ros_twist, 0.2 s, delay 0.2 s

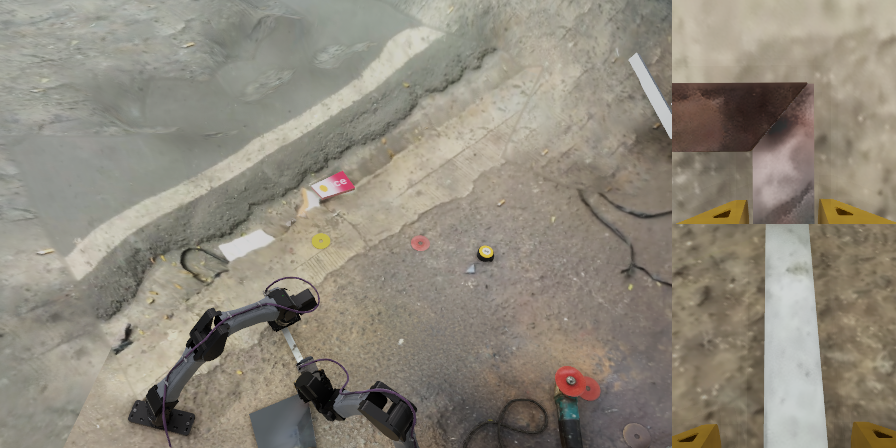R 219 -13 35, 61 47 -64, 64 -77 5, 45. L 393 130 44, 33 28 -90, 64 -76 0, 21. Camera -558 -292 1995, 57 14 -81, 24 -97 0

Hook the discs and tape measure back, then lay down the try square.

right_twist: {linear: {x: -0.001, y: 0.002, z: 0.002}, angular: {x: 0.00, y: 0.00, z: 0.00}}
right_gripper: {position: 0.044}
left_twist: {linear: {x: 0.000, y: 0.000, z: 0.000}, angular: {x: 0.00, y: 0.00, z: 0.00}}
left_gripper: {position: 0.000}
